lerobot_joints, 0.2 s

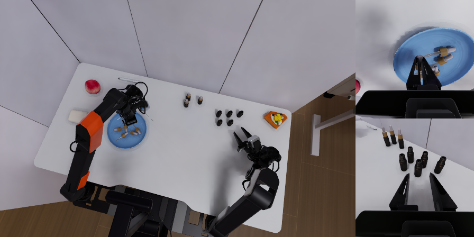R joints -22 122 -38 -66 61 -19, 438 -345 64, 74 64 -20, 65 -76 2, 40. L joints -23 135 -129 79 0 32, 384 175 44, 0 -1 -100, -81 -59 1, 5. Camera 131 -117 1021, 30 7 -95, 23 -97 0
{"right_j1.pos": -22.0, "right_j2.pos": 122.4, "right_j3.pos": -38.5, "right_j4.pos": -65.8, "right_j5.pos": 60.6, "right_j6.pos": -18.7, "right_grip.pos": 43, "left_j1.pos": -22.7, "left_j2.pos": 134.9, "left_j3.pos": -128.5, "left_j4.pos": 78.9, "left_j5.pos": -0.1, "left_j6.pos": 32.3, "left_grip.pos": 5}

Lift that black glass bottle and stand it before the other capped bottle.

{"right_j1.pos": -20.0, "right_j2.pos": 127.3, "right_j3.pos": -39.2, "right_j4.pos": -69.9, "right_j5.pos": 59.0, "right_j6.pos": -17.5, "right_grip.pos": 44, "left_j1.pos": -22.9, "left_j2.pos": 136.6, "left_j3.pos": -137.0, "left_j4.pos": 85.1, "left_j5.pos": -0.1, "left_j6.pos": 32.3, "left_grip.pos": 0}
